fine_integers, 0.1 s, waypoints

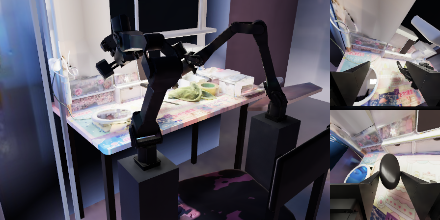R 377 63 101, 56 62 -55, 40 -79 -47, 44. L 321 236 235, 83 -24 -50, -2 -91 41, 85. Camera -685 696 508, 77 -51 -39, -55 -83 0
37667,6303,10063,-23133,-2741,-9432,4420,32053,23605,23549,24190,2483,13045,8546

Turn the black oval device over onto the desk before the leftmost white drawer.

39000,7363,6987,-25081,-7095,-9855,3289,34638,29264,26899,27629,648,13297,8582
